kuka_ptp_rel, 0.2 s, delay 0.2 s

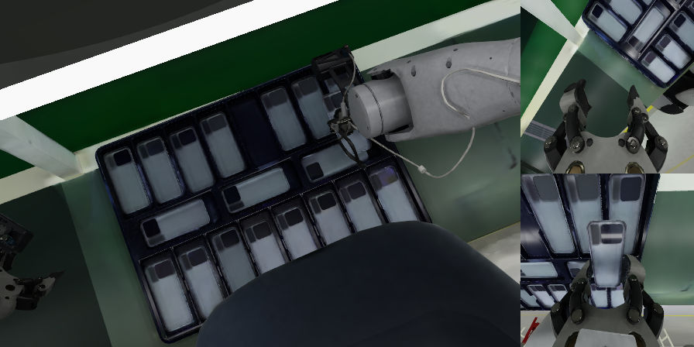R joints -140 62 109 -110 68 27 9, 396 -239 92, 21 0 -98, 1 -100 0, 52. L joints 20 10 -10 -120 15 -28 -38, 334 341 205, 32 -38 -87, -77 -64 -1, 68. Camera 193 19 1003, 18 -7 -98, -37 -93 0

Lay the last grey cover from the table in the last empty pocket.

R: PTP_REL {A1 -1.58, A2 2.48, A3 2.47, A4 2.19, A5 1.72, A6 1.17, A7 0.35}
R: GRIP(37.5)
L: GRIP(68.0)
